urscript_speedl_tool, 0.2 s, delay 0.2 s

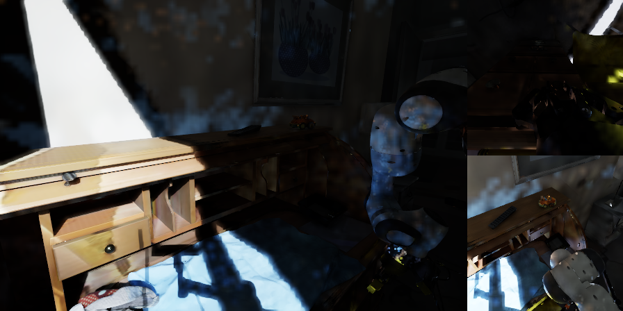R 495 632 688, -23 93 29, -75 2 -66, 41. Camera 722, 0 22 98, 100 1 0

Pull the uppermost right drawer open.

speedl(in_tool([-0.002, 0.001, -0.001, 0.00, 0.00, 0.00]), a=5)
rq_move(135)
